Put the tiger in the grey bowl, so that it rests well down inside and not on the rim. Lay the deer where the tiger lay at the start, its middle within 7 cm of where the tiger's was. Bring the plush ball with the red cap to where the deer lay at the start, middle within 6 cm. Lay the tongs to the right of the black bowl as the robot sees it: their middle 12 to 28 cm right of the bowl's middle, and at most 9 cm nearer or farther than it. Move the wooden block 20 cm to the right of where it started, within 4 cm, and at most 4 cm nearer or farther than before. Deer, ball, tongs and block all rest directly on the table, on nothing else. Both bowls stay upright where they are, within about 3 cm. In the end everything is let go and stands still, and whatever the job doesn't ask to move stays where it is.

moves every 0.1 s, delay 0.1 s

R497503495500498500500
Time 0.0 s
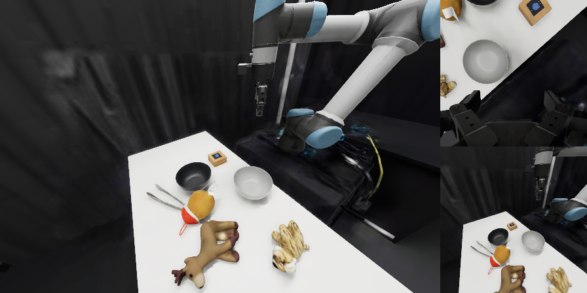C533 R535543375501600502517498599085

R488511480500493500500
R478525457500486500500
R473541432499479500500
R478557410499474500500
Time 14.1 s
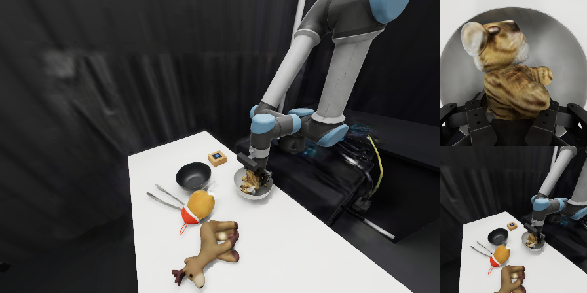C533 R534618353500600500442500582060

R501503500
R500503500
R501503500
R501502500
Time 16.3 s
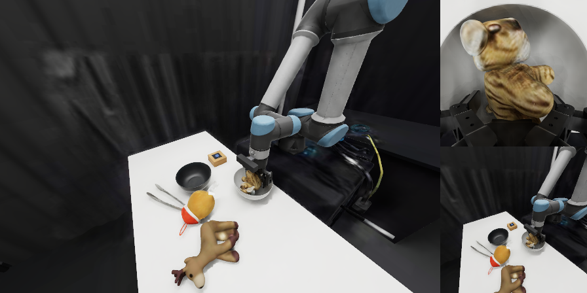C533 R535619353500600500442500582085

hold
hold
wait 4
R500494500
R500488500
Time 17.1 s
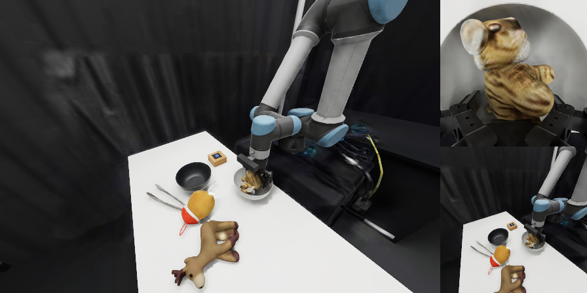C533 R535619353500600500442500582085

R499483500
R499483499
R499483499
R499483499
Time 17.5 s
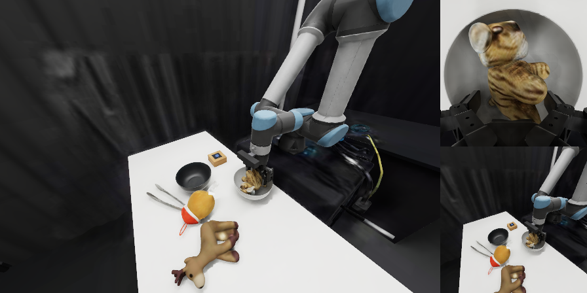C533 R535613353500600500442500582085

R498482500
R498482500
R499482500
R499482499
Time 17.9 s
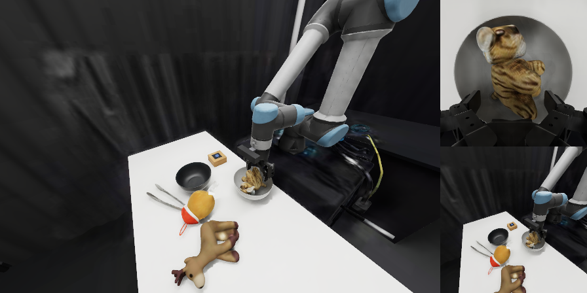C533 R535608353500600500442500582085

R499488499
R498494499
hold
hold
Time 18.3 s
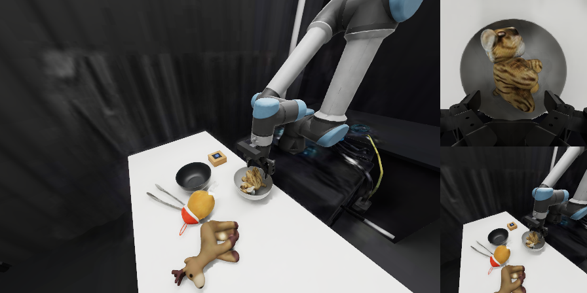C533 R535604353500600500442500582085

hold
hold
R496499498
R487497491500498500500
R473494480500497499500
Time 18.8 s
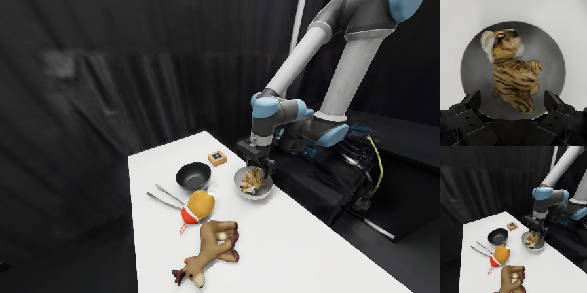C533 R533604352499600500442500581085

R460492467500495499500
R449491457500495499500
R443493447500493500500
R439496439500493500500
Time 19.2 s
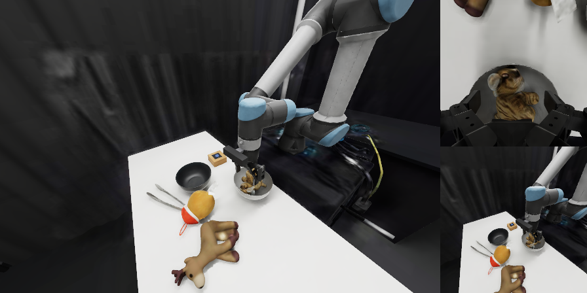C533 R516600338500600500437500578085

R439500432500492500500
R442505428500492500500
R447510427500492500500
R454515428500492499500
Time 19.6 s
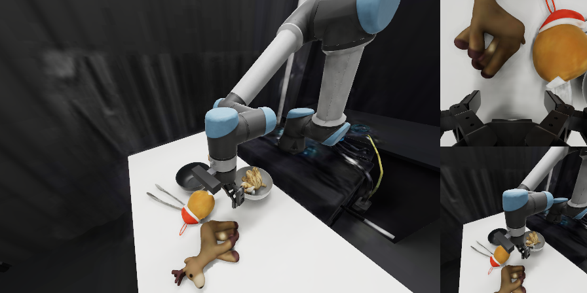C533 R494601312499600500429500571085

R462518432500493499500
R470520438500493499500
R478519448501495500500
R485516461501496500500
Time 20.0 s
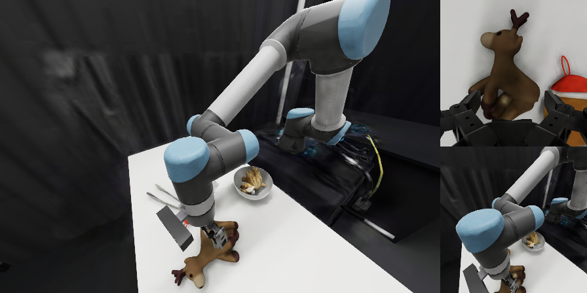C533 R483606292500600500424500565085

R492511476
R498507490
R501503497
R501502500
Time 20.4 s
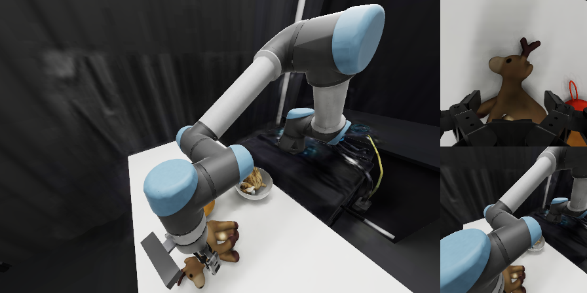C533 R480609283500600500423500564085

R501502500
hold
hold
hold
R500506500500499500485
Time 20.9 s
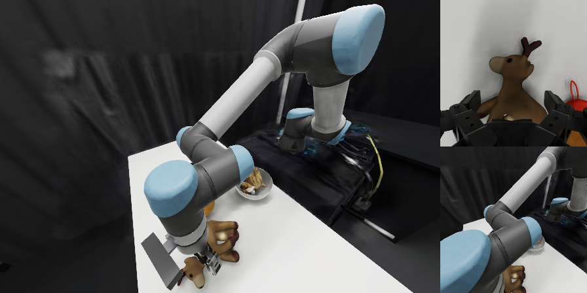C533 R480610283500600500423500564085

R500511500500499500485
R500514500500500500486
R501514501
R501513501
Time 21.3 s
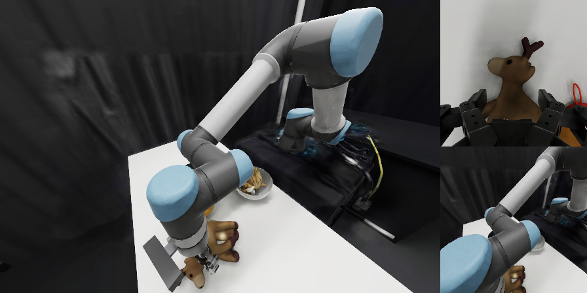C533 R480613283500600500423500563070

R501512501
R501509501
R501509501
R501508501
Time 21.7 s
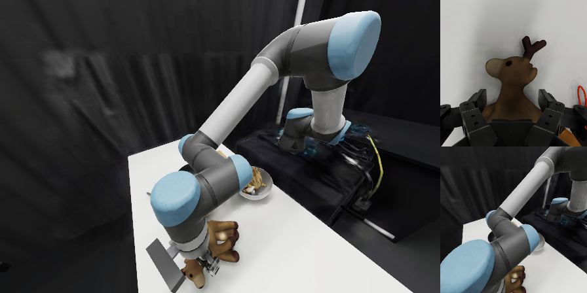C533 R480616283500600500423500563070

R501509501
R501508501
R501508501
R501507501
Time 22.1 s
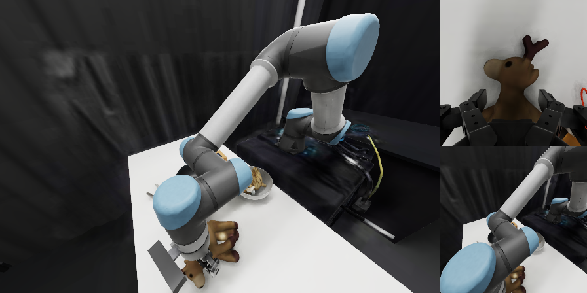C533 R480619283500600500423500563070

R501506501
R501506501
R501505501
R501505501
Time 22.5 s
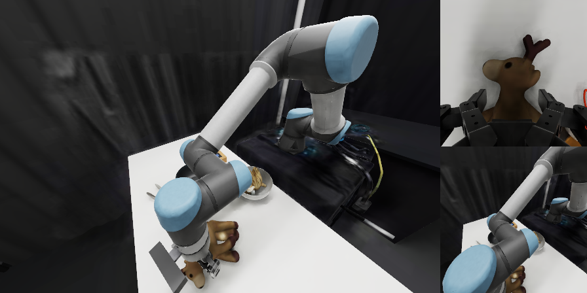C533 R480620283500600500423500563070

R501505501
R501505501
R501505501
R501504501
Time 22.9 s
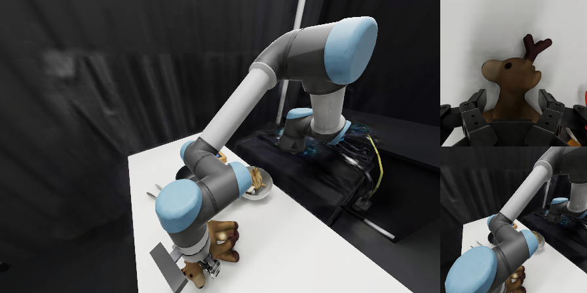C533 R480621283500600500423500563070

R501505501
R501504501
R501505501
R501504501
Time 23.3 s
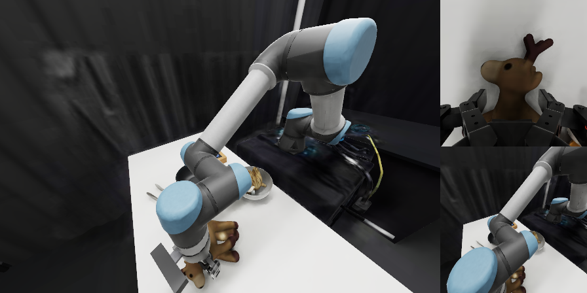C533 R480622283500600500423500563070

R501505501
R501504501
R501504501
R501502501
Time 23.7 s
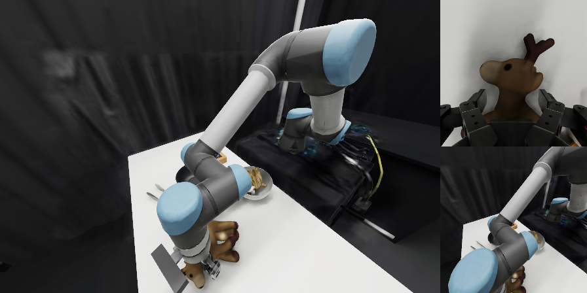C533 R480623283500600500423500563070

R501502501
hold
hold
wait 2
R500500500500500500460
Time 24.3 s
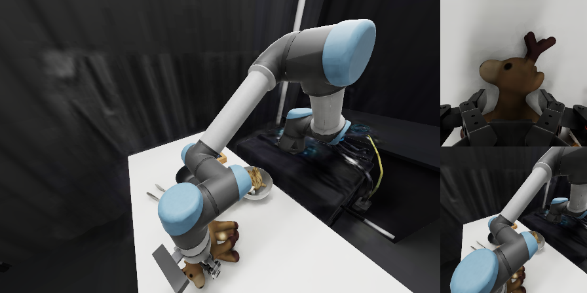C533 R480624284500600500423500563070

R500500500500500500460
R500500500500500500460
R500500500500500500460
R500500500500500500461
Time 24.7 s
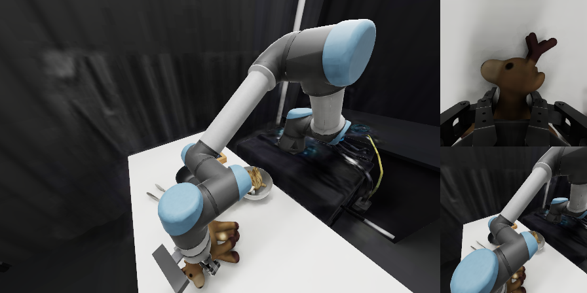C533 R480624284500600500423500563040

R500500500500500500460
R500500500500500500460
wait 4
R500494500
R500488500
R500482500
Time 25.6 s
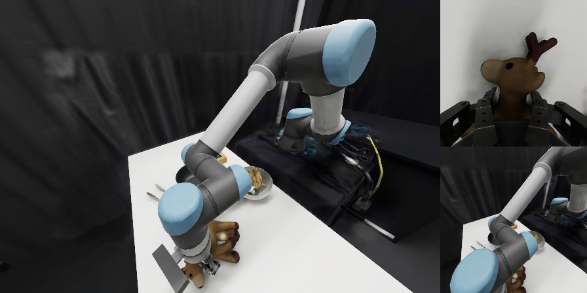C533 R480623284500600501423500563040

R499480499
R498479499
R497479498
R497484498
